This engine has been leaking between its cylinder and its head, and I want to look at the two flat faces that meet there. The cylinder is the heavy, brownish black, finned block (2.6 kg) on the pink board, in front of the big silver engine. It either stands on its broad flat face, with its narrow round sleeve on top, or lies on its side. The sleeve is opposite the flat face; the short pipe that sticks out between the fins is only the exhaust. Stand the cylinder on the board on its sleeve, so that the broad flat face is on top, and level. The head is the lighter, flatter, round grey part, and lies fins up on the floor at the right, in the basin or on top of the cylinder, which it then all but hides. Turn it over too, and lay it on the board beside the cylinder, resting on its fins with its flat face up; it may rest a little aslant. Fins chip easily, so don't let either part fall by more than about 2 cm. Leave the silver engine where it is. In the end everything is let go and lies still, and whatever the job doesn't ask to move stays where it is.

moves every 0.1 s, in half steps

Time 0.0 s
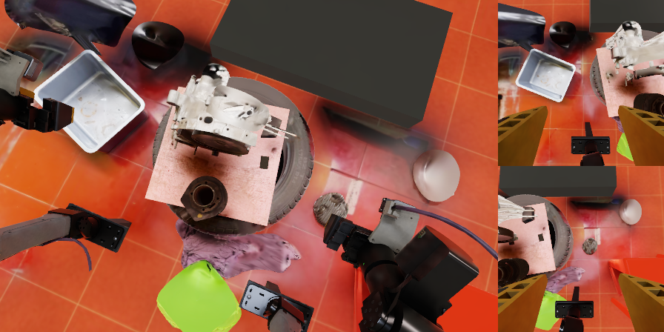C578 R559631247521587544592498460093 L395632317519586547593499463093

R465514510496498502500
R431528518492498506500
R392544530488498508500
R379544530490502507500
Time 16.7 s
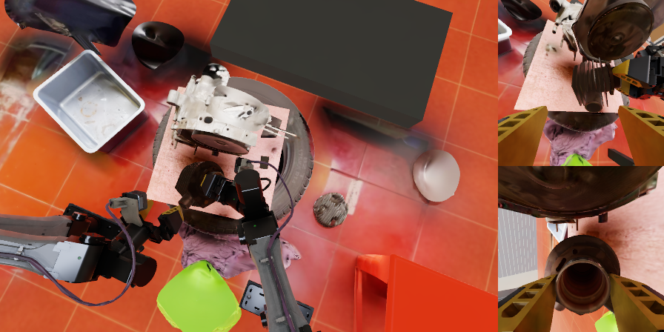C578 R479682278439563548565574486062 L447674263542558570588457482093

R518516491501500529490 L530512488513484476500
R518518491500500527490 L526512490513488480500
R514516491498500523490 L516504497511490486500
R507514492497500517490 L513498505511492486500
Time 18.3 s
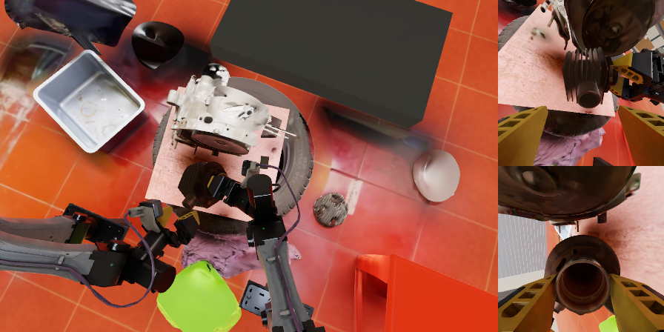C578 R482683277433556550557581487062 L456681260546551573583445487093

R499512494495498507490 L490494516513498505500
R499510494495498507490 L490494516513498505500
R497510495495498507490 L490494516513496505500
R497510495496498506490 L490494516513496505500
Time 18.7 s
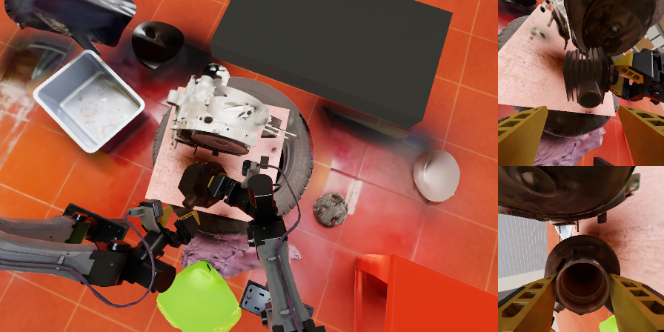C578 R482683277433555550557581487062 L456682260546551573583445486093

R497510495496498506490 L490492516513496505500
R497510495496498506490 L490492516513496505500
R497510495496498506490 L490492516513496505500
R497510495496498506490 L490492516513496505500
R497510495495498504490 L490492516513496505500
R497510495495498504490 L492494515512498505500
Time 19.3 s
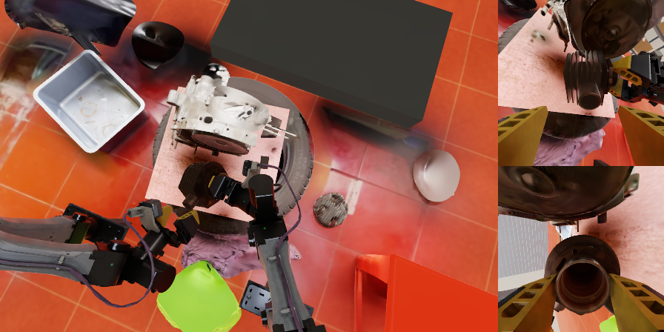C578 R482683278433555550556582487062 L456681261546549574582445486093

R497510495495498504490 L492498511510498506500
R497510495495498504490 L493500508505500506500
R496510493495500504490 L494502505504500505500
R496510493495500504490 L495502504
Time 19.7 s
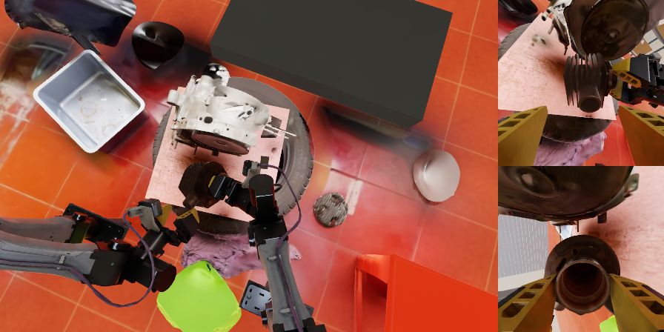C578 R482683278432554550556582487062 L456680261545548575583446485093

R496510495495500504490 L495502503
R496510495 L493502504
R495510494 L493502504
R496510493 L493504504
R497510495 L495504503
R496510495 L495502503
R495508494 L495502503
R496510493 L495502503
R495510494 L498506505
R495510494 L502508508
R496510493 L508510512
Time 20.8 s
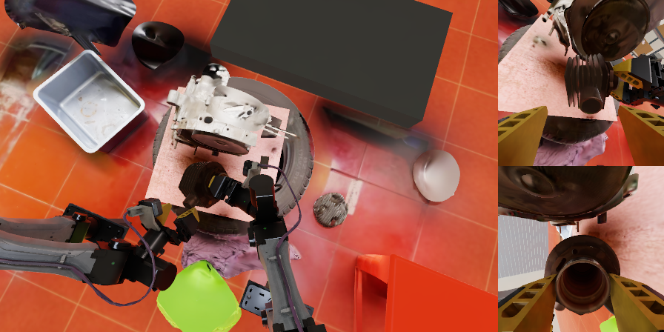C578 R482683278432554550556582487062 L456681262544548576584447485093

R495508494 L512512512503498501500
R495510494 L517512512
R496510495 L519512511
R496510495 L520510510503500496500
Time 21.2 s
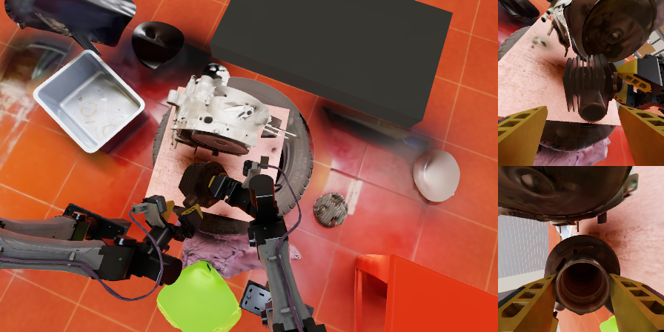C578 R482683278432554550556582487062 L458683264542547577584448486093

R495508494 L520510510
R495510494 L520512510
R496510493 L520510513
R497508495 L520510515500500496500
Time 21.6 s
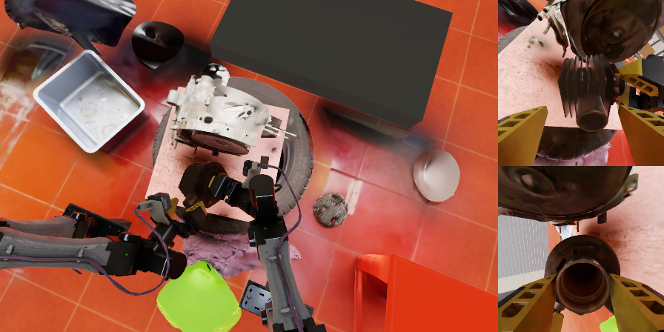C578 R482683278432554550556582487062 L460684267542546578584448486093

R495508494 L520512513
R495510494 L518512514
R496510495 L517512512
R495510494 L516510506
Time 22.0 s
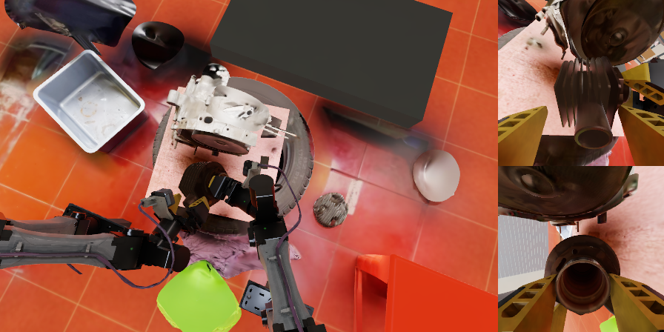C578 R482683278432554550556582487062 L461686270541545579584447486093

R495508494 L518510505496506497500
R495510494 L516512506497506499500
R496510495 L515512504496506500500
R497508495 L516514501495506498500
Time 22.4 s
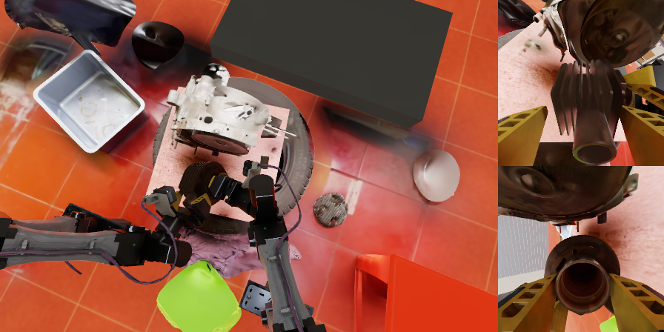C578 R482683278432554550556582487062 L462686272541544580584448486093

R495508494 L516514501495506498500
R495508494 L515514499495506498500
R495508494 L513512496493506499500
R495510494 L513508494492506497460
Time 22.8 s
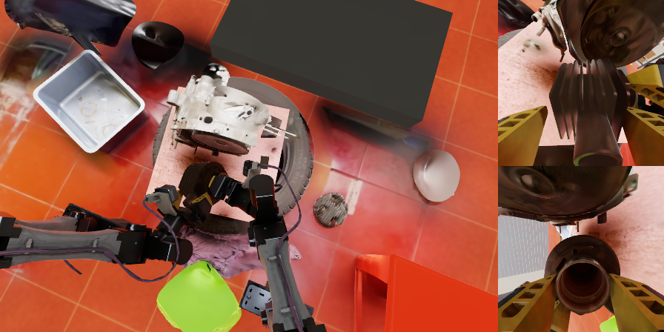C578 R482683278432554550556582487062 L463687273541543580584448485084

R495510494 L514506493492506497460
R497508495 L511506495493506499460
R497508495 L508508494493506499460
R496508493 L508508494493506499460
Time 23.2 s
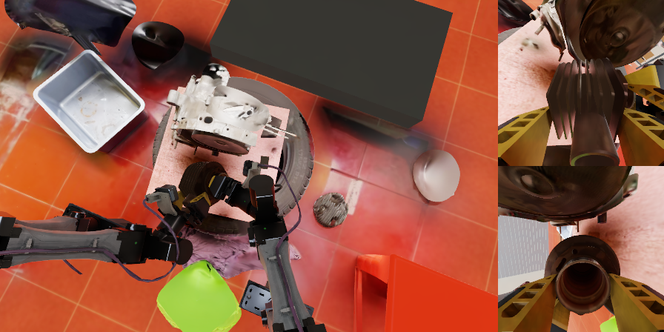C578 R482683278432554550555582487062 L463687273542543580584447485076

R496508493 L508508494493506499490
R496508493 L508508494493506499490
R496508493 L508508494493506499490
R496508493 L508508494493506499490
R496508493 L508508494493506499490
R496508493 L508508494493504499490
R496508493 L508508494493504499490
R496508493 L508508494493504499490
R496508493 L508508494493506499490
R496508493 L508508494493504499490
R504524485488500499532 L507500496496502495490
R508542476482500495532 L508492498498498492490
R508542476482500495527 L509490500498498492490
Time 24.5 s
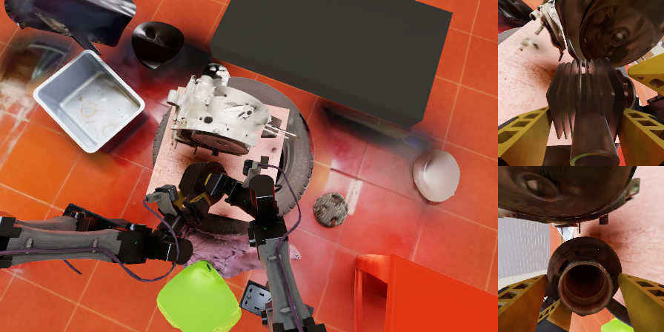C578 R482683278432553551555583487091 L463687273542543580584447485076

R508546471479500494500 L509486500499498489490
R524534462479500494500 L511484499498498487490
R537524453479500494500 L513480500499498485490
R557518443477504494500 L515476499498496483490
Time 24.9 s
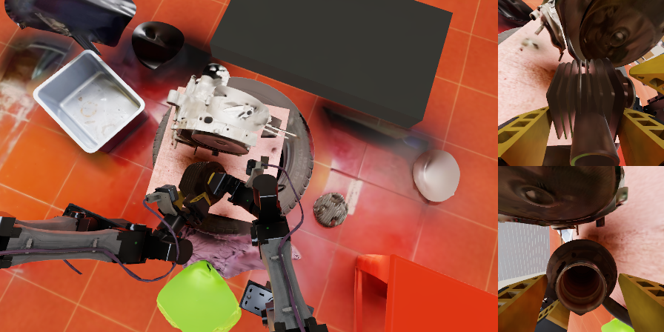C578 R484683279433553552554583486092 L463687273542543580584447485076

R564512431472504493500 L518472500499496480490
R573518427466508494500 L530468497501494488490
R581532425459512493500 L542464495503492496490
R587546427451520495500 L552464492504492505490
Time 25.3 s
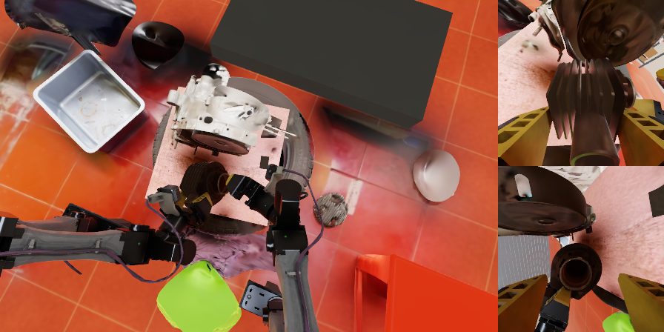C578 R499679276439556556553581475092 L465687272539545581587452485076

R589548428446522495500 L558462492505490506490
R587546431447524497500 L559464489505490506490
R587540436449526496500 L561466488504488507490
R585536441451528495500 L559468489505488506490
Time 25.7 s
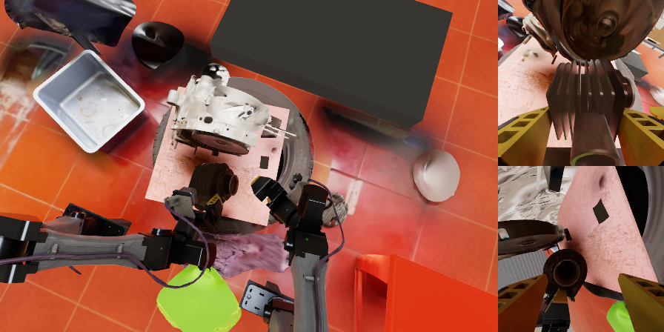C578 R515683272449566556546576453092 L471686272528548583595472484075

R585536441448528494500 L557470490504486505490
R585542441446530495500 L549474492504486500490
R584552439445530496500 L546476493504486498490
R581562434441530498500 L537478493504488500490
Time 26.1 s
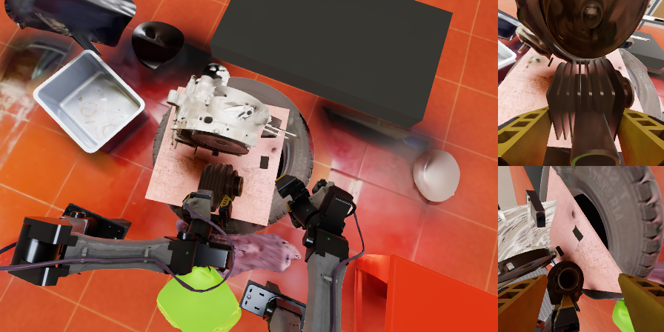C578 R530685271461574555536568436092 L476687271518550585598491485075

R578564431439530498500 L530480494506490504490
R575562430440532500500 L518480496508492512490
R570562430442532499500 L510482497509494518490
R568564429441534502500 L506478499509496522490
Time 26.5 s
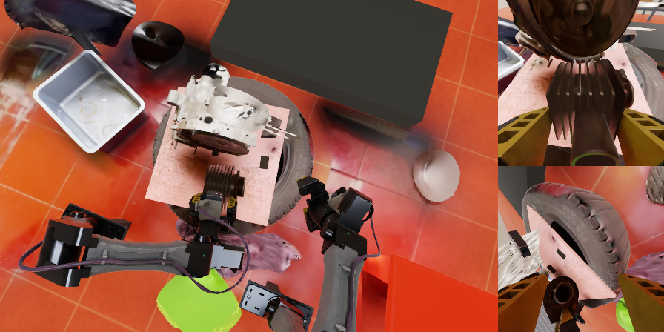C578 R545692268473583549524555420092 L479688270510550586599501487075

R565566428440534505500 L506478499510500531490
R559564429440534505500 L508478498510506535490
R554564427443532506500 L508478498511508537490
R540558427445528507500 L513476498511512537490
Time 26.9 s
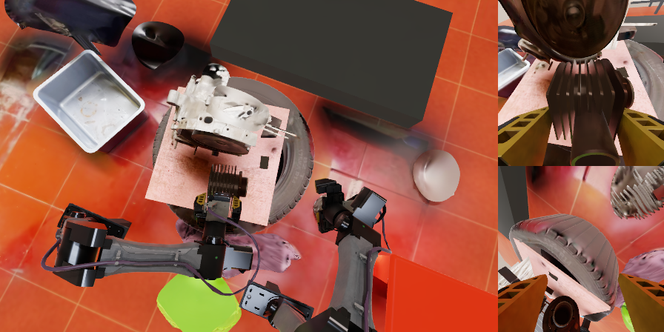C578 R558699266482590541510543410092 L482687270505550587599511488075

R532554429448526508500 L515476499511516541490
R522544436456522506500 L520474499512520543490
R518536445461518506500 L526474498515522544490
R512526452467514505500 L530472497517524543490
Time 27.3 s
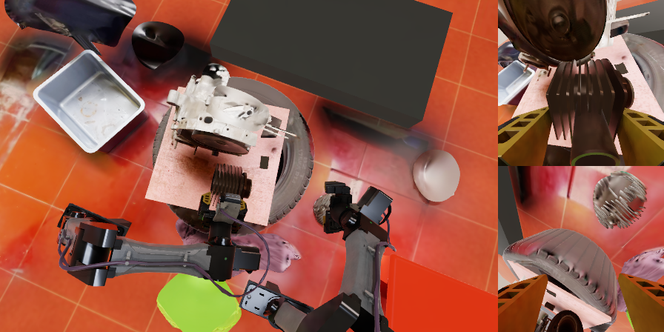C578 R564703265487593535500535406092 L485686270503549587596524483075

R511522459470512503500 L533472495518526542490
R500520455471508505500 L533472495519526544490
R493520454474504506500 L535472494521526543490
R489518454475502508500 L530476492525528550490
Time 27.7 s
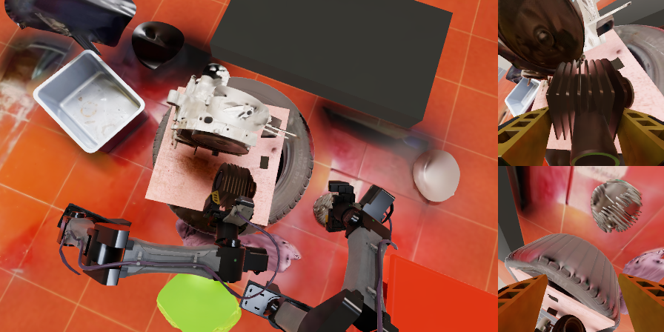C578 R567704265490594534496534406092 L490686269502546589585545474075

R487516455475502508500 L524478490524530555490
R487516455475502508500 L521478492526532558490
R487516455475500508500 L517476494523532560490
R485516456475500508500 L517474498521530557490
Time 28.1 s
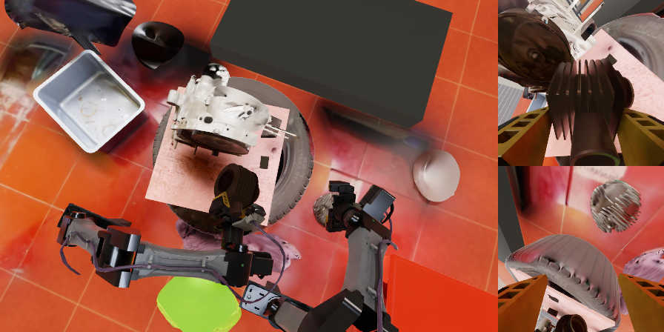C578 R567704265490594534496533406092 L494686268504541591570564468075

R485516456475500508500 L518472500519530553490
R484518454476500510500 L521472503520534555490
R484518454476500510500 L521472503520538555490
R484518454476500510500 L523474502519538553490
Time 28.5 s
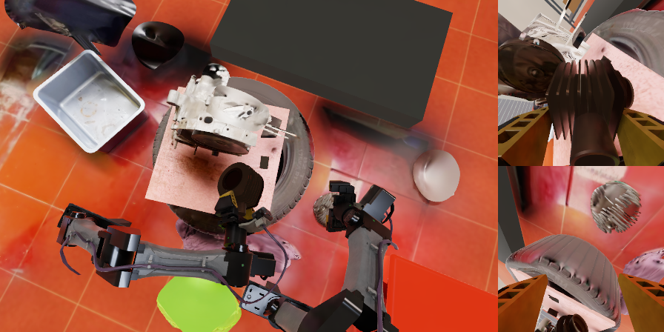C578 R567704265491594534496533406092 L498685268509539592553576463075

R484518454475500508500 L521474498519536548490
R484518454475500508500 L521476497517534545490
R483516455476500510500 L519476493518534542490
R482514458478498509500 L517478489521534539490
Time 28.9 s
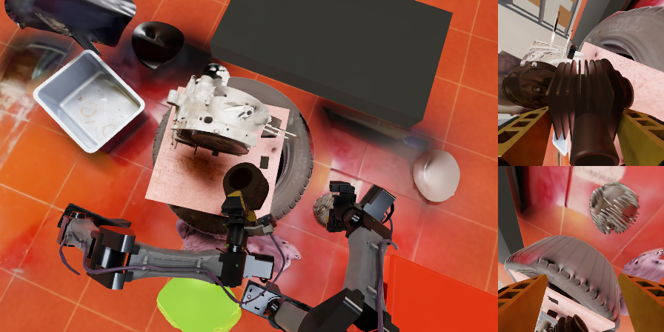C578 R568704265491594533495533406092 L501685267518535592533586461075

R479514457478498511500 L515480486522532536490
R479514457478500511500 L514482482524532531490
R479514457478500511500 L511484481525534528490
R479514457478498511500 L506488479522534523490
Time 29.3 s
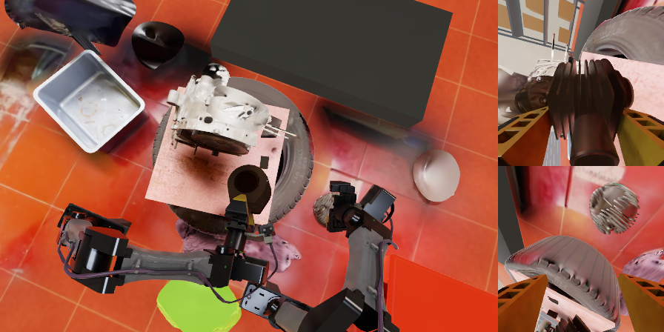C578 R568704265491594533495533406092 L503686265528528592516593466075

R479514457478498511500 L506490479521534521490
R479514457478498511500 L505492478523534520490
R479514457478498511500 L504494476526534516490
R479514457478498511500 L503500474525534515490
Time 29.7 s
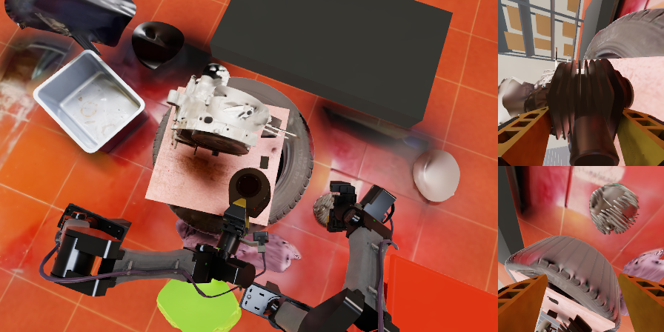C578 R568704265491594533495533406092 L502687262540520589507597475075

R477514458478498511500 L500506473527534514490
R477514458478498511500 L498512474526530512490
R478514460478498511500 L495516476528528511490
R479514461480498510500 L494522478528524511490
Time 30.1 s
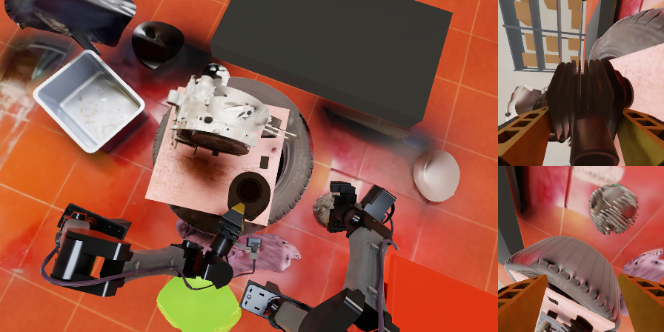C578 R568704265491594533495533406092 L501688260551513585501599485075

R479512461480498510500 L491526482528520507490
R479512461480498510500 L493520486518514505490
R477512462480498510500 L495516489511510504490
R477512462480498510500 L496514493504506505490
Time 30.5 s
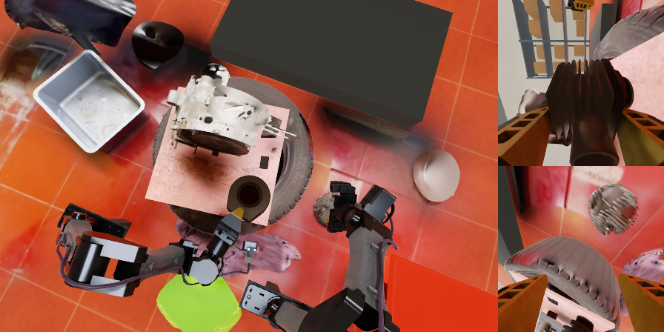C578 R568704265492594533495532405092 L500690258556505582498600496075

R477512462480498510500 L497514495
R477512462480498510500 L497512495
R477512462480498510500 L497512495
R478510464482498509500 L497512495
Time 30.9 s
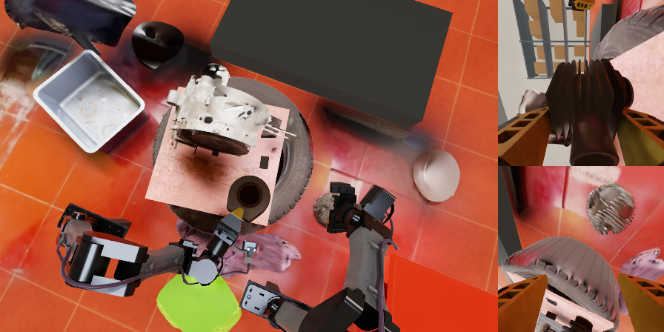C578 R568705264491595530495530405092 L500690258557505582498600496075

R478508468485498510500 L497512495
R481506476488498508500 L499512494
R483504479490498507500 L499512494
R486504480490498507500 L498512496
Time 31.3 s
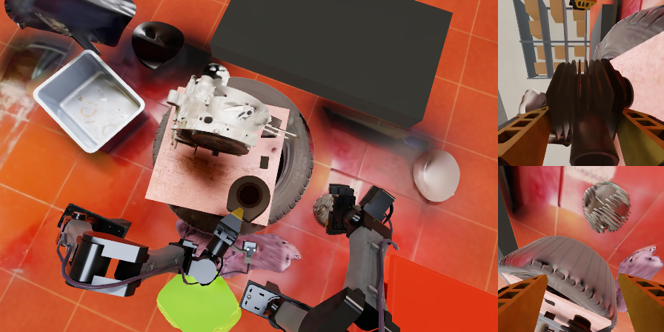C578 R567705263490595528494528404092 L500690258557504582498600496075

R486504480490498507500 L498512496
R487504482490498507500 L498512496
R486504480492498506500 L498512496
R484504481492498506500 L498512496
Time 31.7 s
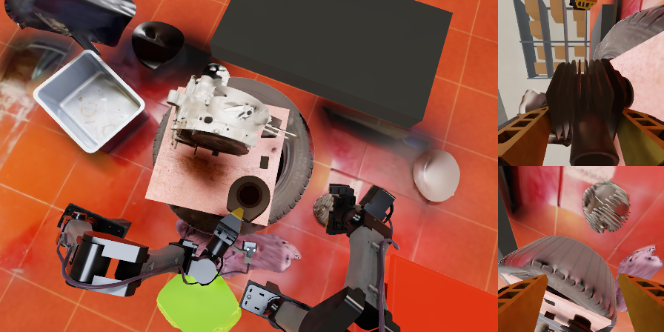C578 R567705263490596528494527404092 L500690258557504582498600496075

R484504481492498506500 L498512496
R484504481492498506500 L498512496
R484504481492498506500 L499512498
R484504481492498506500 L499512498
R484504481492498506500 L499512498
R487504482492498506500 L499512498
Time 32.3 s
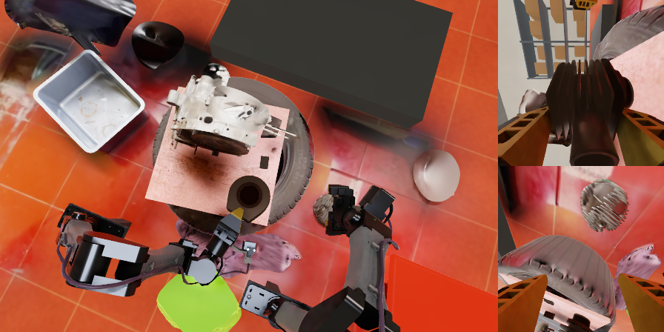C578 R567706262489596526494526404092 L500690258557504582498600496075

R489504487495498504500 L499512498
R494502492 L499512498
R496502495 L499512498
R496502495 L499510498
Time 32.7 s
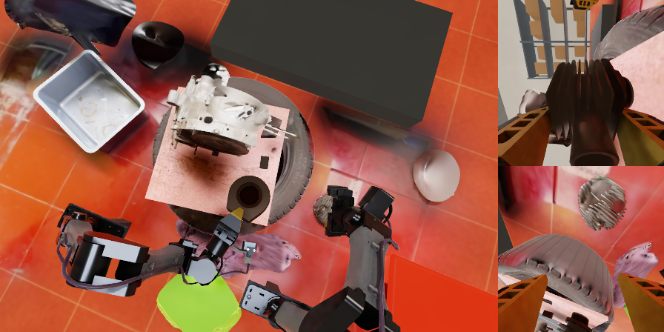C578 R566706261488596525494525403092 L500690258557504582498600496075

R496502495 L505506493501506502519
R496502495 L513500485499510498519
R496502495 L513500485499510498517
R496502495 L513494489499508498500
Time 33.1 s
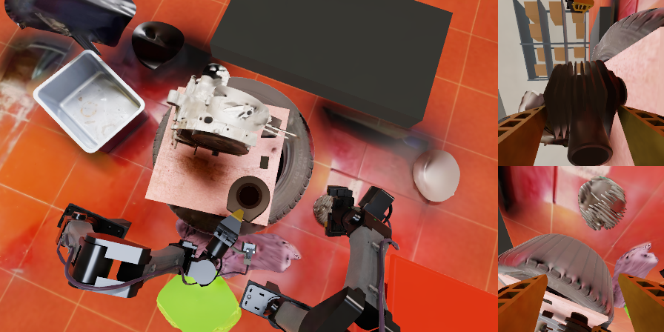C578 R566706261488596525495525403092 L500692256558505581496600497092

R497502495 L513488494500506496500
R497502495 L511484495499506494500
R497502495 L506484484499508494500
R497502495 L498486474499510494500
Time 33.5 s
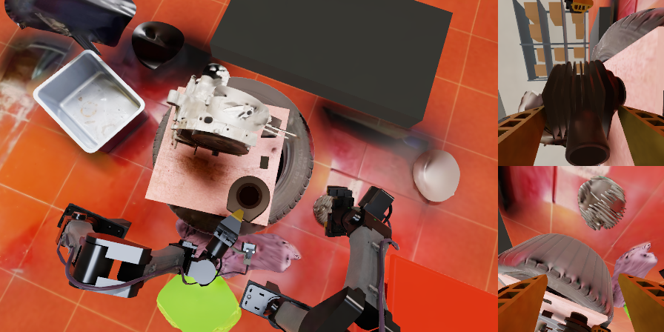C578 R566706261488596525495524403092 L500692256558505581496600497092

R521526488490512498500 L488486461497512495500
R543552479481522498500 L480484450496514495500
R568582471473534495500 L461480434489514496500
R587592473471542492500 L450472424484514494500
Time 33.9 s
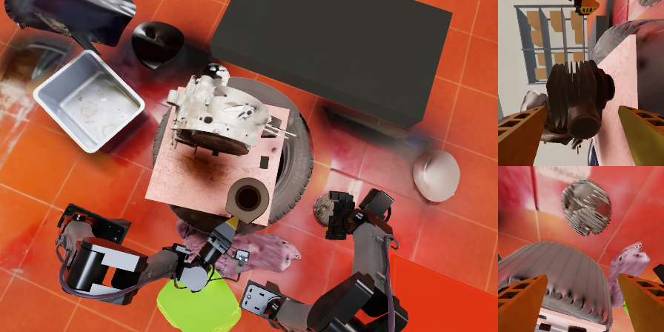C578 R570715256487598514486512402092 L495694250564507577494600496093

R596586482475544485500 L428456417472508493500
R601578489478544482500 L416440419463502489500
R595570494481540480500 L413410445448492481500
R585566492482536482500 L409400469440486478500
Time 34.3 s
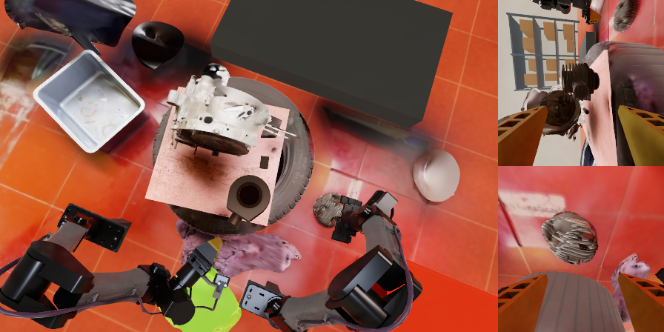C578 R582729252492600502469499405092 L483689235569519570492598481093

R564558493488530484500 L419400513437486484500
R550550498491524486500 L433392540431488487500
R537538502497516488500 L456380570425492483500
R532532507499512489500 L481380594423494484500
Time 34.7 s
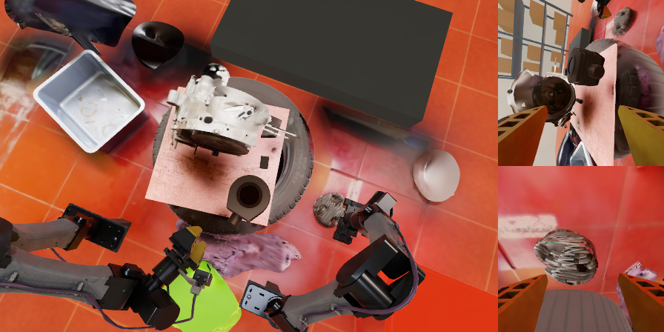C578 R586736250494600496462494408092 L474677240567535566497590456093

R527524509502510490500 L495392605427498487500
R525518510502508490500 L503396597428504489500
R523512511502508490500 L501392571430510483500
R520508510502508490500 L497386553432514480500
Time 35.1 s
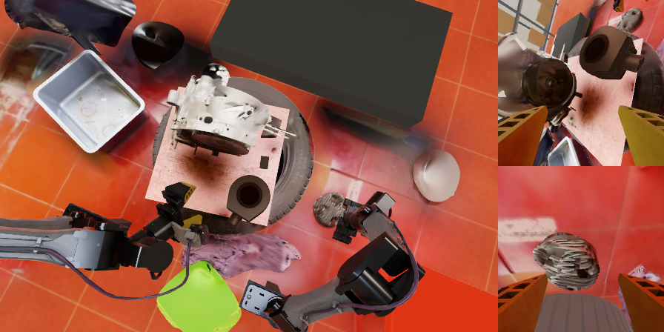C578 R587739250495600496460494408092 L471665264561557555504567426093

R520506510503508492500 L482392522438518479500
R518506509503508492500 L472398502445518478500
R517506507501506493500 L467410483455516480500
R517506507501506493500 L467414474463512478500
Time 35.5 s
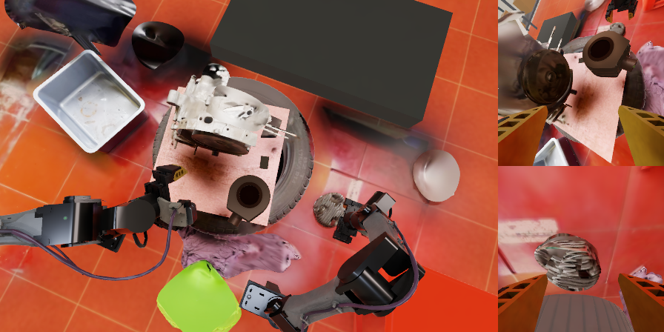C578 R587739250496600496460495408092 L467660269562568539503548412093

R515506508501506493500 L473420471472510478500
R515506508502506495500 L476420474479506475500
R515506508502506495500 L487422482485504474500
R515506508502506495500 L497420488491502473500
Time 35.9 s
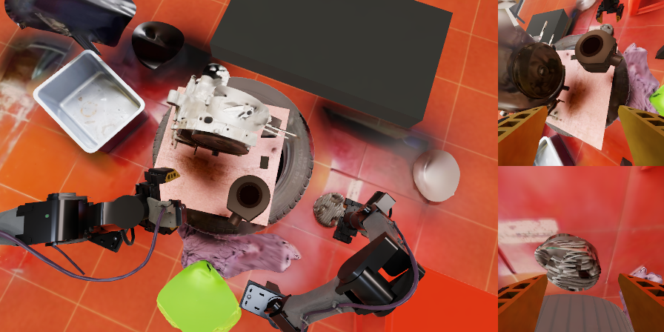C578 R587739250496600496460495408092 L462659266562573529500537407093

R515506508502506495500 L504422494496502473500
R514506506502506495500 L507422496498500472500
R514506506502506495500 L508420498498500472500
R511504504500504496500 L508418498499500471500
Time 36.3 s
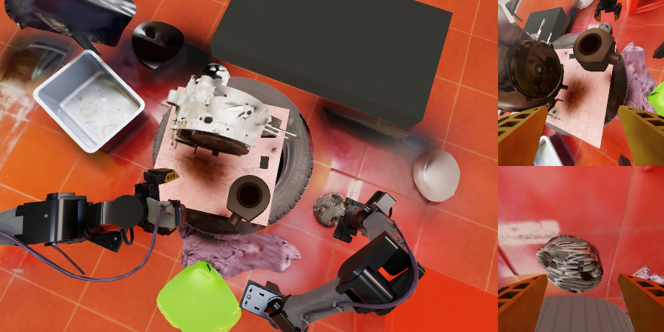C578 R588739251496600497459496409092 L462659266561574528500536407093

R510502502500504496500 L508418498499500471500
R508502503 L509418500499500471500
R507502501 L509418500499500470500
R507500501 L511418499499500470500
R507500501 L511418499499500470500
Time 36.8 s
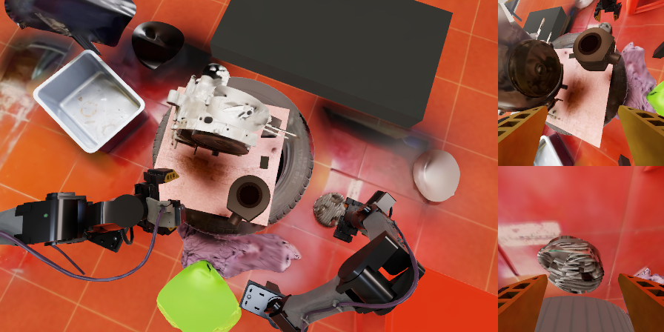C578 R588739251497600497458496409092 L462659266561574528500536407093

R505500502 L511418499499500471500
R505502502 L511418499499500471500
R505502502 L511418499499500471500
R507502501 L511420499499500471500
R505500502 L511420499499500471500
R507500501 L508430498500500473500
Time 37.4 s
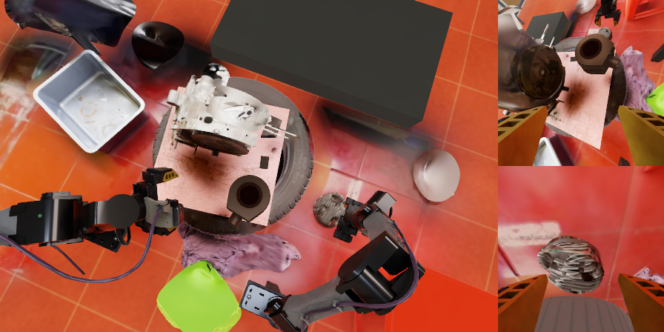C578 R588739251497600497458496409092 L462656266564572528501536407093

R507502501 L506442499500500478500
R505500502 L506446499500500478500
R505500502 L506446499498500479500
R505502502 L506446499500500478500
R505502502 L506446499501500479500
R505502502 L506446499501500479500
R505502502 L506448499501500479500
R505502502 L506448499499500480500
R505500502 L506448499499500480500
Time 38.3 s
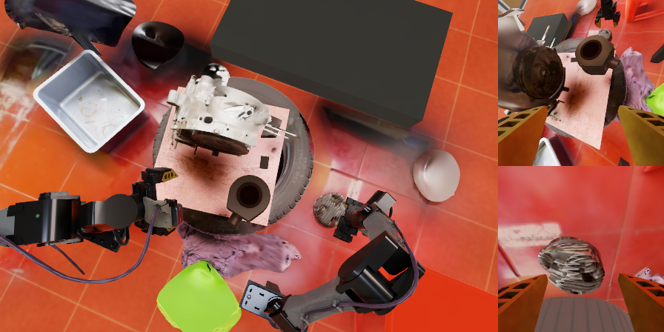C578 R589739251498600497458496409092 L462656266564572528501535406093

L506448499501500479500
L506448499501500479500
L506446499501500479500
R502504499 L506448499501500479500
R502510499 L506448499501500479500
R502516499 L506448499499500480500
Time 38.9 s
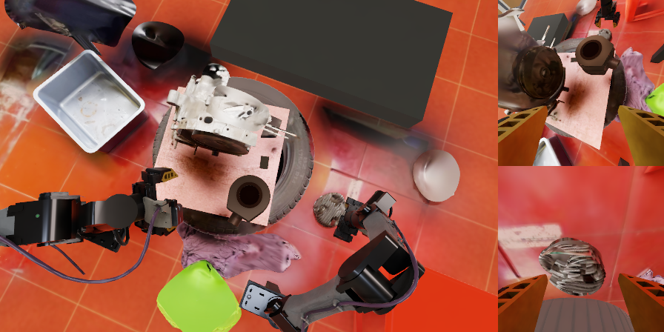C578 R589740251498600497457497410092 L462656266564572528501535406093

R499518498 L506448499499500480500
R502514499 L506448499501500479500
R502512499 L506448499501500479500
R502514499 L506448499501500479500
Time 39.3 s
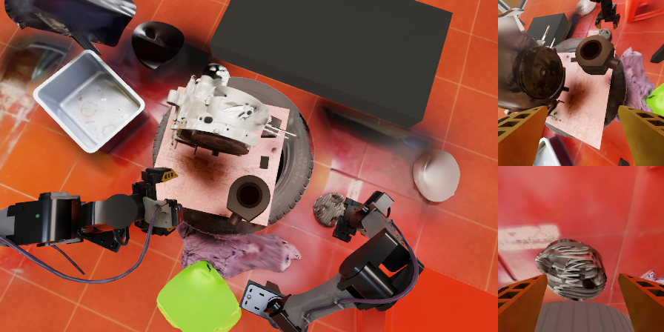C578 R589743251498600497457496410092 L462656266564572528501535406093

R502512499 L506448499501500479500
R502514499 L506448499501500479500
R502516499 L507452501499500480500
R502514499 L509462500499500485500
